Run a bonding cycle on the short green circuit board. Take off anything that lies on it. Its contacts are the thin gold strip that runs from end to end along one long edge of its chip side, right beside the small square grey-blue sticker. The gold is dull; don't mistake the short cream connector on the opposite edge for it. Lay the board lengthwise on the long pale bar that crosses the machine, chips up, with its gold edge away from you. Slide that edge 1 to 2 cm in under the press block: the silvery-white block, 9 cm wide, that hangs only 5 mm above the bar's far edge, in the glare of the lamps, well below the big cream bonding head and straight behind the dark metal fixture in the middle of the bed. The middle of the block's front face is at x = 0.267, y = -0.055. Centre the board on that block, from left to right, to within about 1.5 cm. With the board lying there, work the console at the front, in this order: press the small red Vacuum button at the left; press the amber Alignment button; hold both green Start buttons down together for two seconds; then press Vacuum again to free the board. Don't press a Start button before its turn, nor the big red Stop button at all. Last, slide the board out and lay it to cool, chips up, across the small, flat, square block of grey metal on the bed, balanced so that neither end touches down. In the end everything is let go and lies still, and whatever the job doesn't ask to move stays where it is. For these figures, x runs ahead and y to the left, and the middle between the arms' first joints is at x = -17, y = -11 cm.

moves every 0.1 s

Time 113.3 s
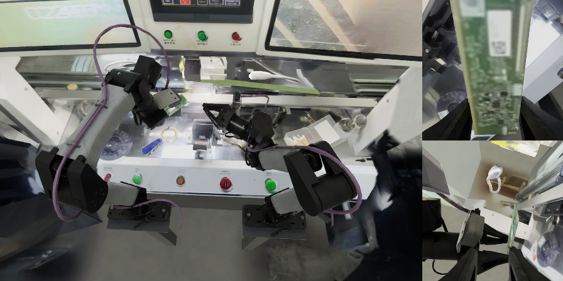C561 R495651363416487553505595530025 L456664360505596526563517425038

R536534507483514494500 L498499493
R537534510482516494500 L513500487497502500490
R538537511481517494500 L527500481495502499490
R539539511480517495500 L534501477494502498490
R541539511480518495500 L535502476493499498490
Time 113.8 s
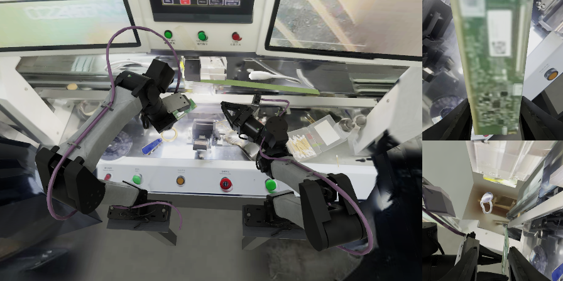C561 R509651365427491568510597524025 L464665356507597524560515421038

R542541511479518496500 L534502477493497498490
R541541510479518496500 L533501478493497499490
R542541508479518497500 L534500479494496499490
R542542508479518498500 L535500479494496500490
R541542507479518498500 L533500480495496500490
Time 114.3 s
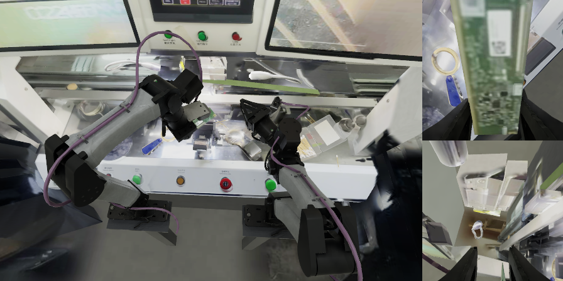C561 R525651368443497582515598514025 L480666348509598517559508420038

R541542507479518499500 L533502482495496501490
R542541506479518499500 L533504483495496502490
R541539506480517500500 L532504486495496503490
R542536505480518500500 L533508489495496503490
R542532505481518501500 L533511493495496503490
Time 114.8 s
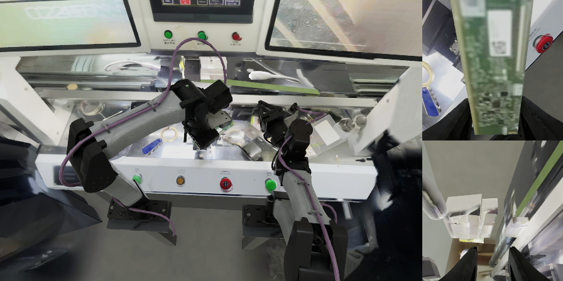C561 R540656369462507592516599499025 L495669342507599511560505420038

R541527504483517501500 L532512495496497503490
R542523505484518501500 L533515500496498503490
R543522504484518501500 L535517504497498502490
R541522503485517502500 L533517505497498501490
R542522502485518502500 L533519507497499501490
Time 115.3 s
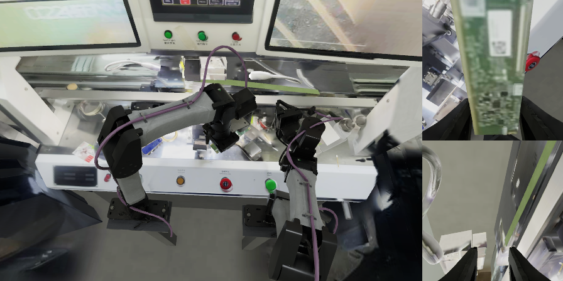C561 R556657370482514597513598488025 L509677343503600507562504421038

R543523502485518502500 L533520508496499501490
R541523502485517503500 L532519509496500501490
R543523502485518503500 L533522508496500502490
R544523501484518504500 L533523506495501502490
R542522500485518504500 L531522505495501502490
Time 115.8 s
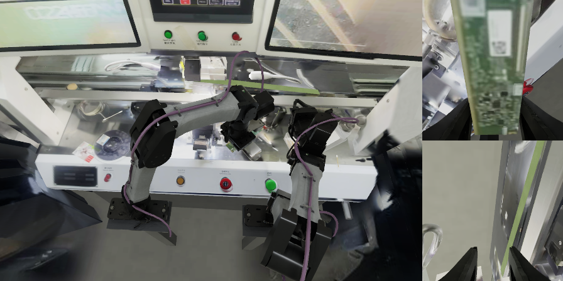C561 R571658371503522598508597478025 L522686348501600505563503422038

R545522500485519504500 L527524504495501502490
R544523499485519504500 L522524503495500502490
R542524499485518505500 L519522501496500502490
R529523497487513505500 L513522500496501502490
R517522496489508504500 L508520498497501501490
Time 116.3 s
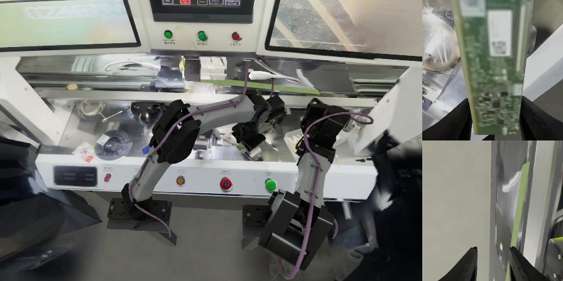C561 R584658372519528594502596471025 L531696352500600503563502422038

R508522495491505504500 L505518497497501501490
R506521496491504504500 L503514496497501501490
R506521496491503504500 L500516495497501502490
R505521496491503503500 L498516494496501502490
R505520496492503503500 L497517494496501503490
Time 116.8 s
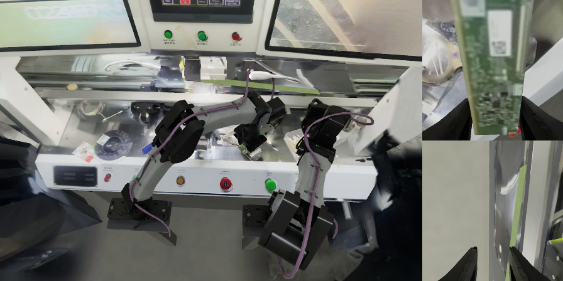C561 R585659372521529593501595470025 L533699353501600504563502422038

R505520496492503503500 L496517494496501503490
R505520496492503503500 L495518494496501503490
R505520496492503503500 L495518494496501503490
R505520496492503503500 L495514494496501503490
R504518496492502503500 L495512494496501503490
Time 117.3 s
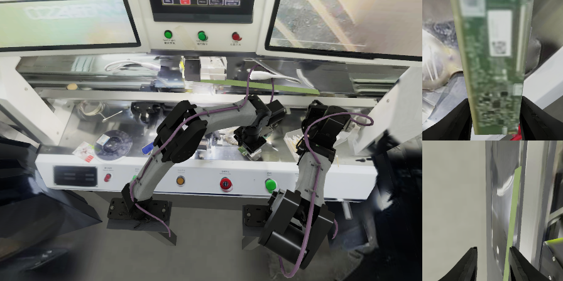C561 R585661372522532592499594467025 L533702353501600503563502422038

R503514497494501502500 L494510494496501503490
R501508498496500501500 L494509493496501503490
R500503500 L494509493496501503490
L494508493496501503490
L494508493496501503490
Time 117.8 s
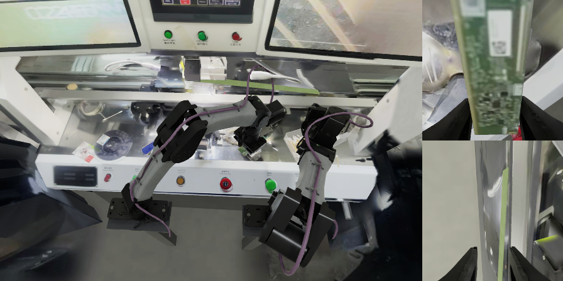C561 R586664371522536591497593464025 L533703353501600503563502422038

L494508493496501503490
L493508493496501504490
L493507493496501504490
L493507493496501504490
L494507493496501503490
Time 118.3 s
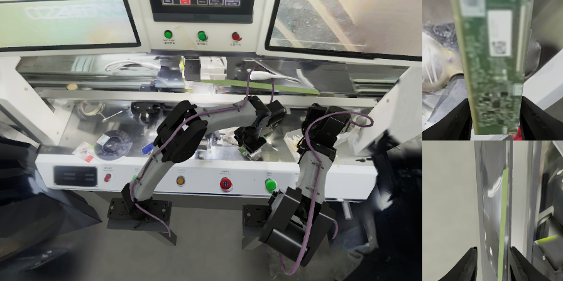C561 R586664371522537591497593463025 L533703353501600503563502422038

L494507494496501503490
L494507494496501503490
L494507493496501503490
L494507493496501503490
L494507493496501503490
L494507493496501503490
L494507493496501503490
L494507494497501503490
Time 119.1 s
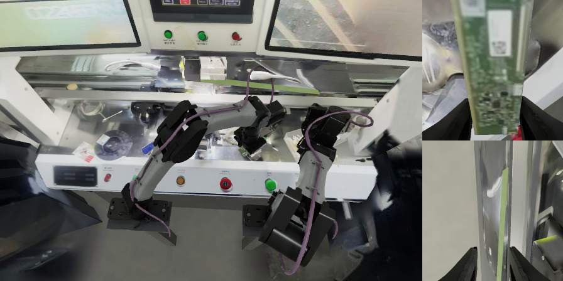C561 R586664371522537590497593463025 L533703352501600502563501422038

L494506495497501503490
L495504496498501503490
L497501497
L497500498
L497500498
